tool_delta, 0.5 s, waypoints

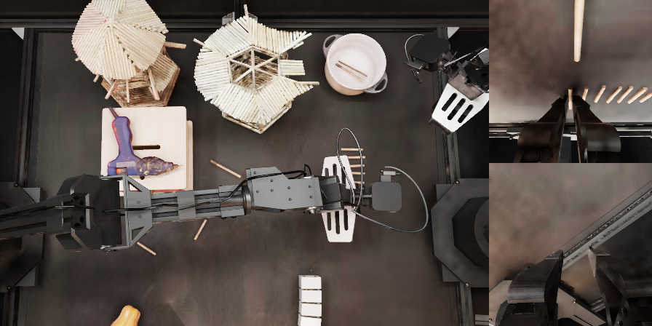R 365 764 220, 2 100 -2, 64 1 77, 25. L 221 855 64, 56 83 1, -1 -1 100, 3. Camera 871, 1 99 16, 100 -1 0

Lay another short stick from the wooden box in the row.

R500500500500500500501 L500500500500500500515
